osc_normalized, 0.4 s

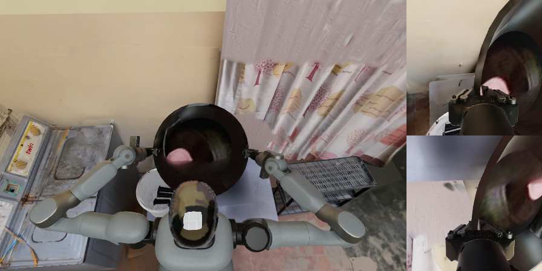R 502 -240 439, 67 43 -61, -27 90 33, 13. L 481 212 436, 56 -41 -72, -22 -91 35, 12. Camera -176 -17 1560, 56 0 -83, 2 -100 2

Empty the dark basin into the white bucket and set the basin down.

[-0.048, -0.123, -0.078, 0.004, 0.079, -0.045, 1.00, 0.022, -0.120, -0.074, -0.003, 0.074, -0.044, 1.00]
